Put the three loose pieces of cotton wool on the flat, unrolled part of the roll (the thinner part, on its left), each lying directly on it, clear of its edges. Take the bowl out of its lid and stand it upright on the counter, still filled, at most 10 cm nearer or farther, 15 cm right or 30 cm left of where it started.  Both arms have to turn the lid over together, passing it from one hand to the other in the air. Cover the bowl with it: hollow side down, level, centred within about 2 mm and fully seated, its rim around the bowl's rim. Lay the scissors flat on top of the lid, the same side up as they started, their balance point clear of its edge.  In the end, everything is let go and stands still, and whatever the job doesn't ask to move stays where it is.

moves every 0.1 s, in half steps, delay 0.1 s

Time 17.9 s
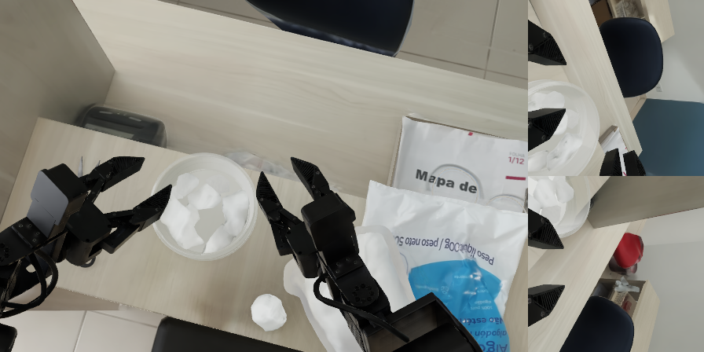C577 R505706298463553576590500543042e563686176 L463704296555562556572500430046e401674184

L518534523500500500495
L520536522
L517530521
L512520516e491504516
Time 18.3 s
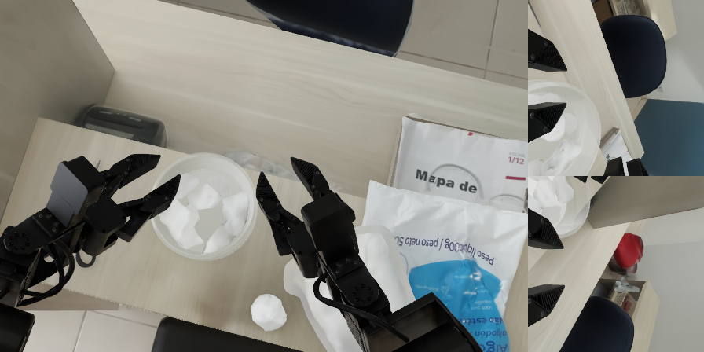C577 R505706298463553576590500543042e563686176 L466710300555562556572500430037e401676187

L509514510e491500512
L503506505
hold
hold
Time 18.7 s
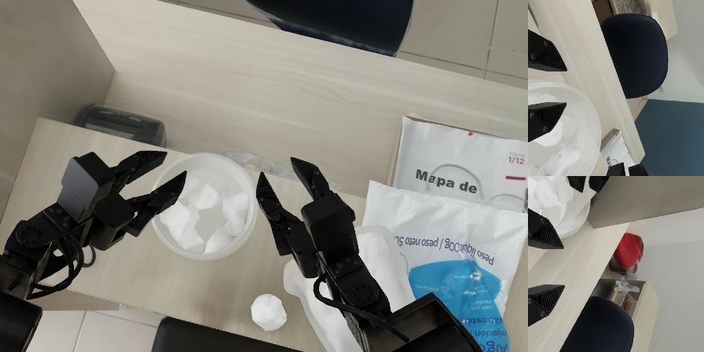C577 R505706298463553576590500543042e563686176 L467713301555562556572500430037e400676189

hold
R500500500500500500485 L500500502502500500464
R500500500500500500485 L500500500502500500464
R500500500500500500489 L500504498498500500475
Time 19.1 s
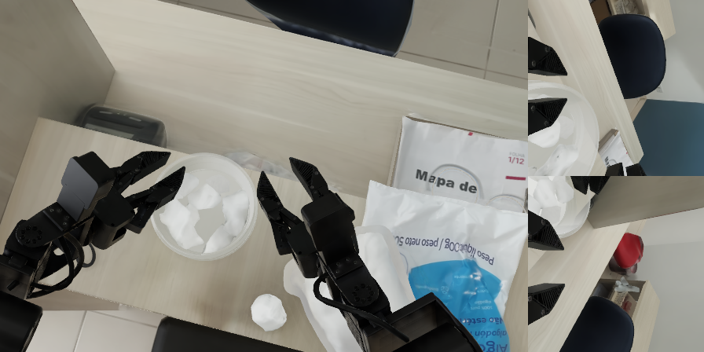C577 R505706298463553576590500543035e563686176 L467712302555561557572500430017e400676189

L500502498498500500494
L500502500500500500494
L500502500500500500494
hold
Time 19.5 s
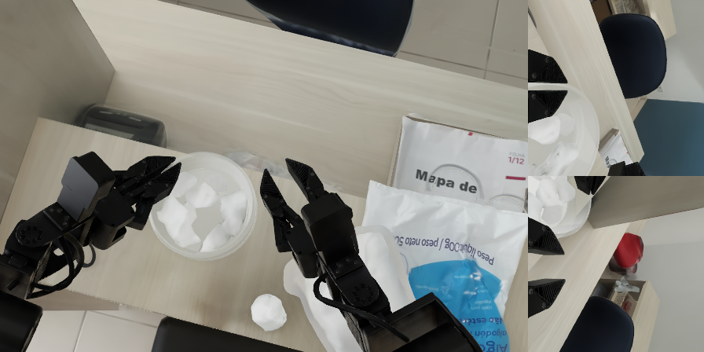C577 R505706298463553576590500543028e563686176 L467712302555561557571500430007e400676189

L500488498
L500476498
L498460500502498500494
L494448501502496500494
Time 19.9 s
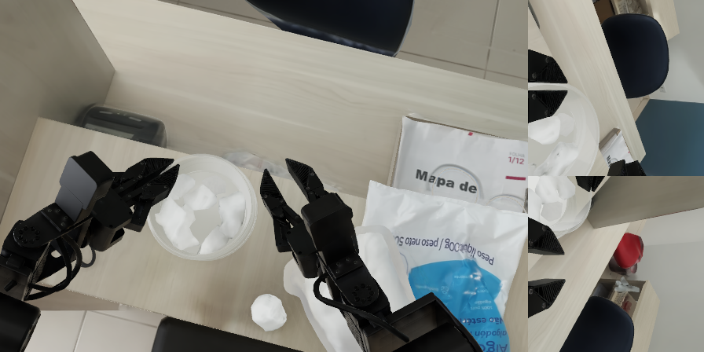C577 R505706298463553576590500543028e563686176 L466711301554563556572500431007e401676189

L471460488502488500494
L449474477504482499494
L426496458503476497494
Re512498507 L414504448503472497494e516416367
